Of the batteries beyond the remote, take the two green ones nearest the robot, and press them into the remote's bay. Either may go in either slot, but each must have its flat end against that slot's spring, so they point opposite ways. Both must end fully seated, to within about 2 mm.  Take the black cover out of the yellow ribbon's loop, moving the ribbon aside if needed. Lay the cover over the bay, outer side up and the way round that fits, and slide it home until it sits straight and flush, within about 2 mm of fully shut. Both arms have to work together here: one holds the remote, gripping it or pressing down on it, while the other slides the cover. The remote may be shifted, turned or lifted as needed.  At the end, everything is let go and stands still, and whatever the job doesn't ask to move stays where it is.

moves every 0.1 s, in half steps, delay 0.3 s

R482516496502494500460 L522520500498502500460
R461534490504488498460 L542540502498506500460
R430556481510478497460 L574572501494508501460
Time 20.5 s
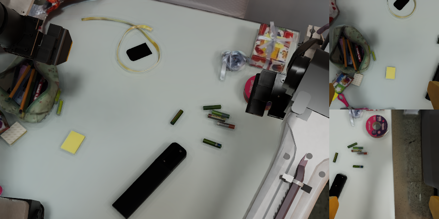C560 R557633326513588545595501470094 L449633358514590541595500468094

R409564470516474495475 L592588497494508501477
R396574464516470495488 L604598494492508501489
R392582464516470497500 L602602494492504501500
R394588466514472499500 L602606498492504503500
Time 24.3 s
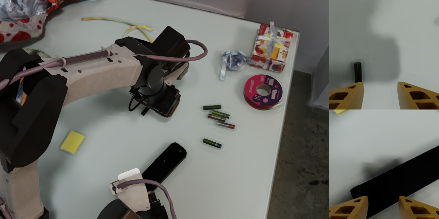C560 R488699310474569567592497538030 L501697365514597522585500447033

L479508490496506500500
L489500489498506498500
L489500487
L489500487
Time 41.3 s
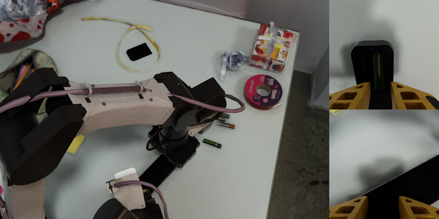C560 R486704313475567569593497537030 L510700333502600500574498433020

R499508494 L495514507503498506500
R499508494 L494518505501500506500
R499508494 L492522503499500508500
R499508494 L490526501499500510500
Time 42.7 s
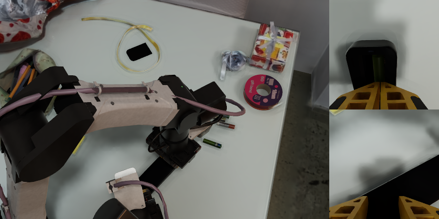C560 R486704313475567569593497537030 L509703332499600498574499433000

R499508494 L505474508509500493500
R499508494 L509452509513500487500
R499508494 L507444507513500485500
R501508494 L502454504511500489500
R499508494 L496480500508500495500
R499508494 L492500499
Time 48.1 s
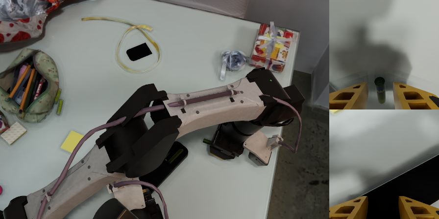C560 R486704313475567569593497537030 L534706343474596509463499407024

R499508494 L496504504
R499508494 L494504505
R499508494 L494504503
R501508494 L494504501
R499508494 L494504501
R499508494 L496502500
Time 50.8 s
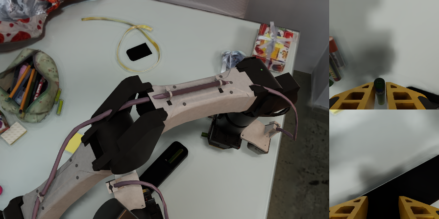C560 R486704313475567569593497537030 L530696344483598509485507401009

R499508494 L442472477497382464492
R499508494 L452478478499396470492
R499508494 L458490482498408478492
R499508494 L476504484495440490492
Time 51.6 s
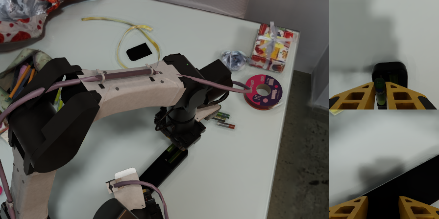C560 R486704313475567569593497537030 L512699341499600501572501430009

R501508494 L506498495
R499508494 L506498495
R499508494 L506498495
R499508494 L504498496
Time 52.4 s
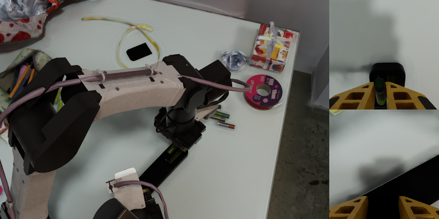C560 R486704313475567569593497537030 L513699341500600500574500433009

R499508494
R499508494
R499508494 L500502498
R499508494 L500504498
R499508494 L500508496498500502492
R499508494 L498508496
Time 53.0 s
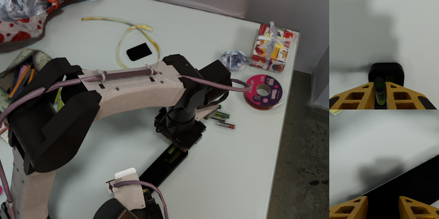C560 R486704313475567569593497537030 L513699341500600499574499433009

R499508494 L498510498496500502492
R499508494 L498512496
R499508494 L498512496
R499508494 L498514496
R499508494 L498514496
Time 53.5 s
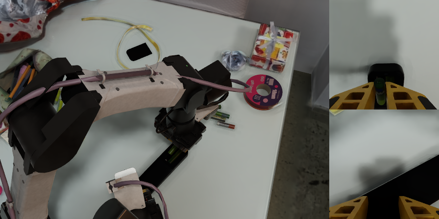C560 R486704313475567569593497537030 L513700341501600499575499433009

R501508494 L498514496
R499508494 L496512496
R499508494 L496512496
R499508494 L496508498
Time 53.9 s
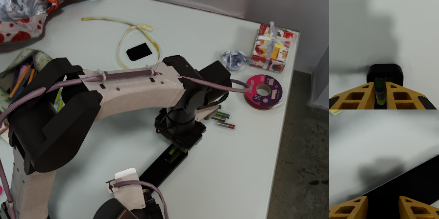C560 R486704313475567569593497537030 L513700341501600499575499433009

R499508494 L498504498
R499508494
R499508494
R499508494
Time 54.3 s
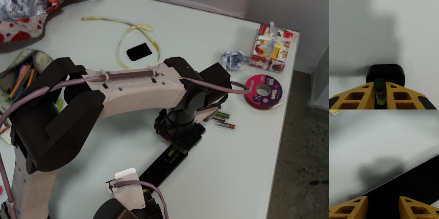C560 R486704313475567569593497537030 L512701340500600498575499433009

R501508494
R499508494
R499508494
R499508494
R499508494 L495502494496502504492
R499508494 L491504489495502507492
R499508494 L491502489493502507492
R499508494 L491500489494500505492
R501508494 L495496492496500502492
R499508494 L495496494496500502492
R499508494 L495498492
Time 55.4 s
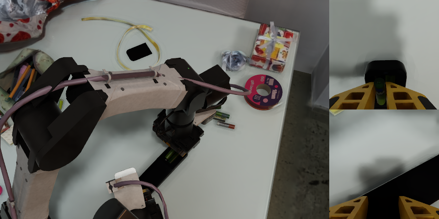C560 R486704313475567569593497537030 L511702339497600495575499433009

R499508494 L495500492496500504492
R499508494 L493502493494500505492
R499508494 L493504493494500505492
R499508494 L493508493494500505492
R499508494 L493510495494500505492
R499508494 L493512495495500507492
R499508494 L495512494494500505492
R499508494 L495508494496500504492
R499508494 L495506494496500504492
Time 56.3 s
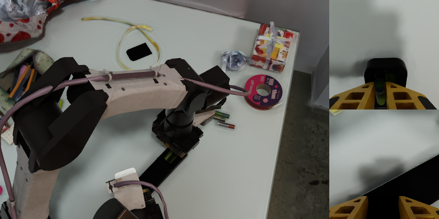C560 R486704313475567569593497537030 L511703338496600494575499433009

R499508494 L493506495496500504492
R499508494 L493506495496500504492
R499508494 L495506494
R499508494 L495504494
R499508494 L493504495
R499508494 L494504497
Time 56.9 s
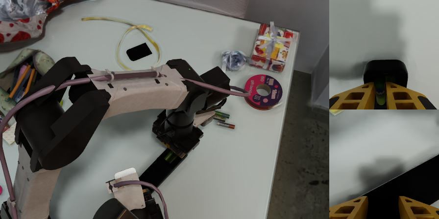C560 R486704313475567569593497537030 L511703338496600494575499434009

R499508494 L496504496
R501508494 L496504496
R501508494 L496504496
R499508494 L496504496
R499508494 L496504496
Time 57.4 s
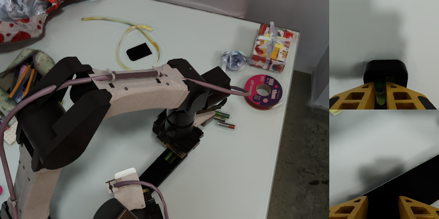C560 R486704313475567569593497537030 L511703338495600493575499434009

R499508494 L496504496
R499508494 L498502498498500500514
R499508494 L500500500500500500511
R499508494 L502488502502500498507
R499508494 L509478511507500493500
R499508494 L511468513511500489500
R501508494 L520460516515500485500
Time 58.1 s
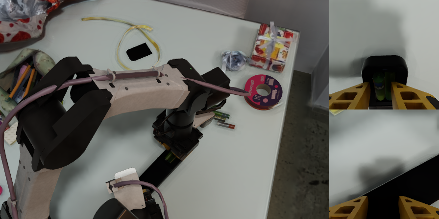C560 R486704313475567569593497537030 L510703337494599491575499434020

R501508494 L520456518514500483500
R499508494 L520454518514500483500
R499508494 L518464518513500487500
R501508494 L518476516511500489500
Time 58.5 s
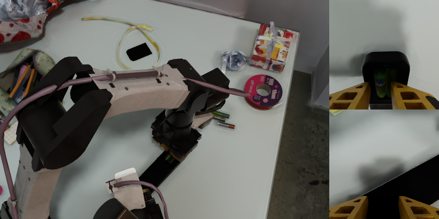C560 R486704313475567569593497537030 L509703337492599490575499434020

R499508494 L518476516511500489500
R499508494 L518476516511500489500
R499508494 L518476518511500489500
R499508494 L518476518511500489500
R501508494 L518476518511500489500
R499508494 L520476518511500489500
R499508494 L516476517511500489500
R499508494 L513476515509500491500
R499508494 L511478511507500493500
R499508494 L507484507506500495500
R501508494 L505492506
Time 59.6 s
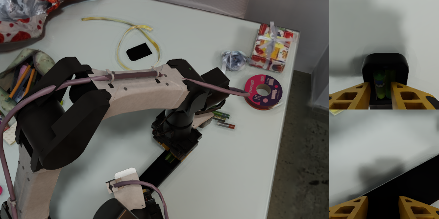C560 R486704313475567569593497537030 L510702337495600492575498434020

R501508494 L505494506
R499508494 L502496504
R499508494 L502498504
R499508494 L502498502
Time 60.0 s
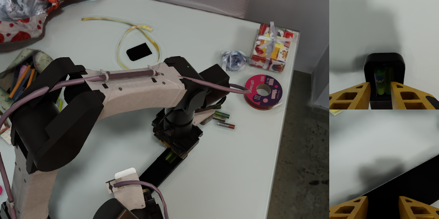C560 R486704313475567569593497537030 L510700338497600494575498434020

R499508494 L504498502
R501508494
R499508494
R499508494
R499508494
R499508494 L504502500498500498481
R499508494 L506508499498502498481
R499508494 L504514498
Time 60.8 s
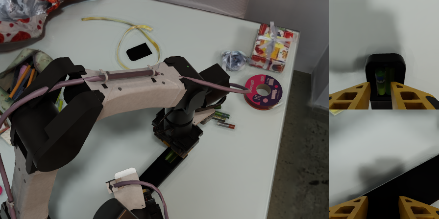C560 R486704313475567569593497537030 L510700338497600494575499434020

R499508494 L501518494494502503500
R499508494 L495522490492502505500
R499508494 L493526491493502507500
R501508494 L491530489491502509500
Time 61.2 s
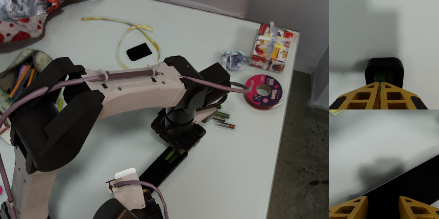C560 R486704313475567569593497537030 L512700339498600495575498434000

R501508494 L489536489491502511500
R499508494 L489540489489502511500
R499508494 L489542487489502511500
R499508494 L489540487489502511500
R501508494 L489540487489502511500
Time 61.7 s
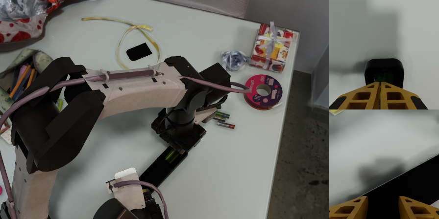C560 R486704313475567569593497537030 L511701339498600495575498434000

R499508494 L489536489491500511500
R499508494 L489532489491500509500
R499508494 L495514492494502505500
R499508494 L499498494498502500500
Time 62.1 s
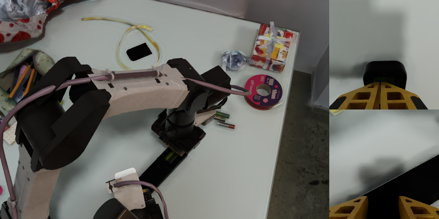C560 R486704313475567569593497537030 L511703339496600494575499434000

R501508494 L499476494501502494500
R499508494 L499454490507502487500
R499508494 L488446479507502485500
R499508494 L475456464505502489500
R499508494 L473490464
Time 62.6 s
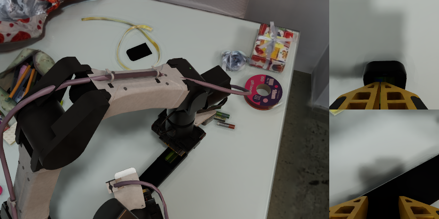C560 R486704313475567569593497537030 L512700339499600496575498434000

R499508494 L479514472494500505500
R499508494 L482524480493500507500
R499508494 L484526481493500507500
R499508494 L486524481493502507500
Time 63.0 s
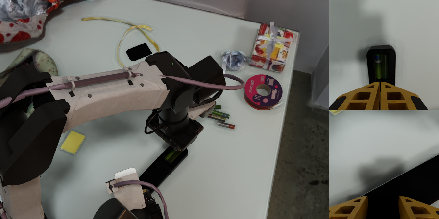C560 R486704313475567569593497537030 L511691337507600502574496433000

R499508494 L486522483493502507500
R499508494 L489518485494502505500
R499508494 L491512491
R501508494 L495510492
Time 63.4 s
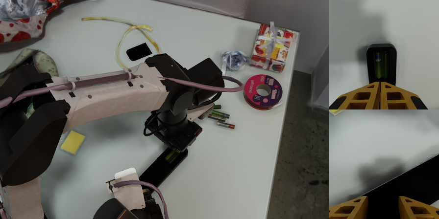C560 R486704313475567569593497537030 L510692336506600501575496433000

R499508494 L500504498
R499508494
R499508494
R499508494
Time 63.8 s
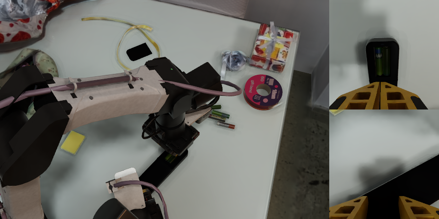C560 R486704313475567569593497537030 L509694335504600499575496433000

R499508494 L492502525500488500540
R499508494 L485500550500476498540
R499508494 L472500591504456496540
R501508494 L464498626506440495533
R499508494 L464494648507430493523
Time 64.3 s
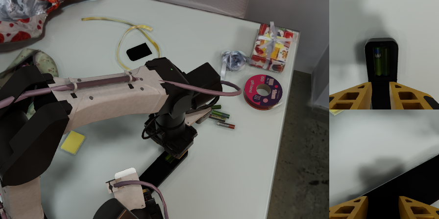C560 R486704313475567569593497537030 L508694336505600499576496435039

R499508494 L465492656509426493508
R499508494 L461492658512424495500
R499508494 L457494659512424497500
R499508494 L453494659512422499500
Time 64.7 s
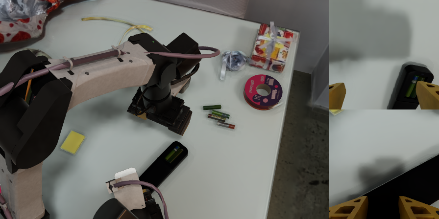C560 R486704313475567569593497537030 L502694354507600502591494459071

R499508494 L449494658512420501500
R499508494 L446494656512420503500
R499508494 L444496656512420503500
R499508494 L449508643509428505500
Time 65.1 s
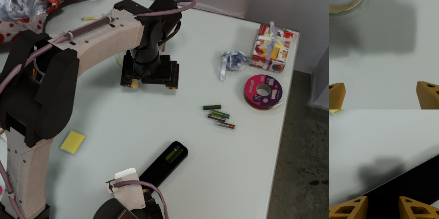C560 R486704313475567569593497537030 L497694379508599509600492496072

R499508494 L454520631507436507500
R499508494 L473536595503456508500
R501508494 L486544566501472508500
R499508494 L489528535501484506500
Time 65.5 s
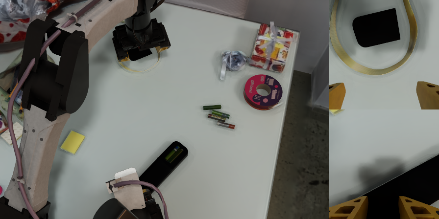C560 R486704313475567569593497537030 L491694402503599514595493532072

R499508494 L488512523502490504500
R499508494 L486498517504492504500
R501508494 L484496518504494504500
R499508494 L483504514503494506500
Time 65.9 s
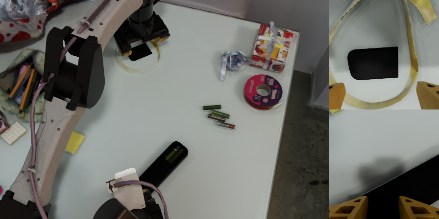C560 R486704313475567569593497537030 L490701411499599512590496544072

R499508494 L481508512503494506500
R501508494 L483510508501494506500
R499508494 L486504505
R499508494 L492504505
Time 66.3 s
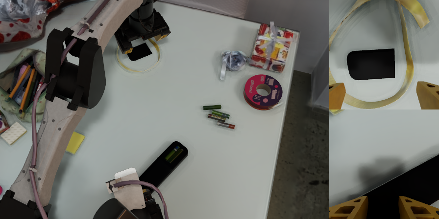C560 R486704313475567569593497537030 L490700412498599513589496544072

R501508494
R499508494
R499508494 L502494500
R499508494
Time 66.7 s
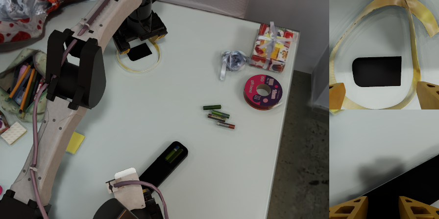C560 R486704313475567569593497537030 L488701413496599513589498546072

R499508494
R501508494
R499508494
R499508494
R501508494 L496510504
R499508494 L493522509498502500500
R499508494 L492530505
R499508494 L492538501492502501500
R499508494 L493538495490502503500
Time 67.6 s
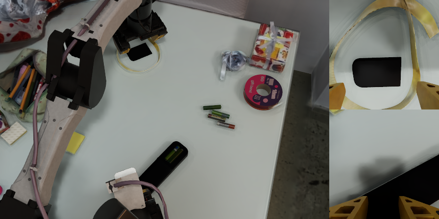C560 R486704313475567569593497537030 L488701414496599514588497547072

R501508494 L497540492490502503500
R501508494 L500530496494504501500
R499508494 L500520498
R499508494 L500514498
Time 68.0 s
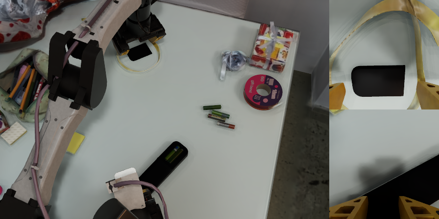C560 R486704313475567569593497537030 L487706414494599511588500547072

R499508494 L497514494
R499508494 L497514492
R499508494 L497510492
R499508494 L499506494
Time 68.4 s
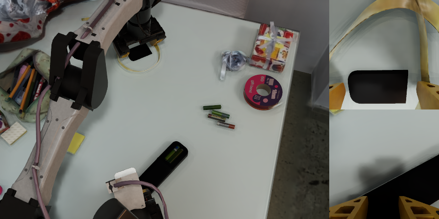C560 R486704313475567569593497537030 L487707414495599511588500547072

R499508494 L497506494
R501508494 L497506494
R499508494 L499506494
R499508494 L499506494
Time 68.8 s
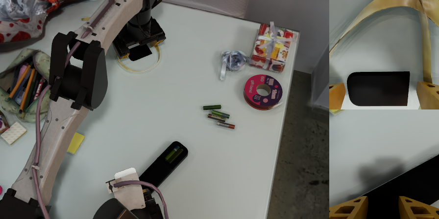C560 R486704313475567569593497537030 L487708414495599511588500547072

R499508494 L499506494
R499508494 L499506494
R499508494 L499506494
R499508494 L499504494
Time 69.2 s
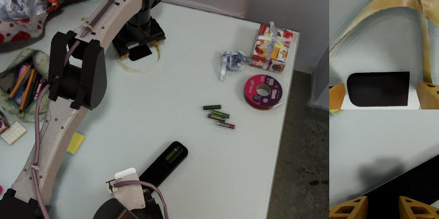C560 R486704313475567569593497537030 L487708414495599511589499546072

R499508494 L500504496
R501508494 L500504498
R499508494 L500504498
R499508494 L500504498
